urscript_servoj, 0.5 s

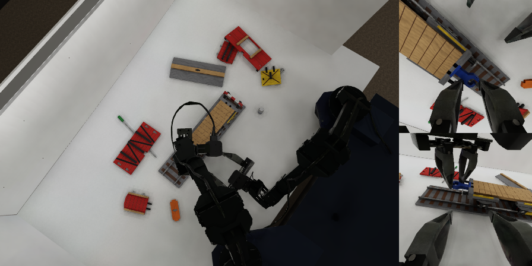R joints 84 48 17 96 -74 -37, 227 91 56, 96 -3 -29, 2 -99 16, 69. L joints -26 20 28 2 41 113, 331 133 63, 3 0 -100, -62 78 -2, 27. Camera 177 251 1280, 13 -17 -98, -80 -60 0
servoj([1.4719, 0.8296, 0.2992, 1.6680, -1.2863, -0.6476]) # right
rq_move(1) # right
servoj([-0.4610, 0.3492, 0.4823, 0.0309, 0.7125, 1.9763]) # left
rq_move(155) # left

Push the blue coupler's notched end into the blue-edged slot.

rq_move(0) # right
servoj([-0.4643, 0.3531, 0.4768, 0.0310, 0.7135, 1.9734]) # left
rq_move(99) # left
